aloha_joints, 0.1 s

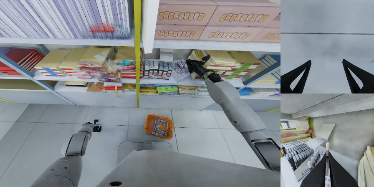R joints -16 -49 18 93 -52 -1 20, 711 -302 746, 82 57 6, 57 -82 0, 7. L joints 17 25 -4 -6 -4 22 27, 308 576 49, 0 0 -100, 0 -100 0, 89. Torso joints -611. Base. Camera 159 61 1153, 53 0 -85, 2 -100 1
[0.292, 0.443, -0.066, -0.113, -0.066, 0.377, 0.467, 0.99, -0.285, -0.856, 0.322, 1.622, -0.907, -0.010, 0.355, 0.08, -0.611, 0.000, 0.000, 0.000]

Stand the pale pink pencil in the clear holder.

[0.292, 0.443, -0.066, -0.113, -0.066, 0.377, 0.467, 0.99, -0.285, -0.852, 0.327, 1.618, -0.902, -0.004, 0.355, 0.03, -0.611, 0.000, 0.000, 0.000]
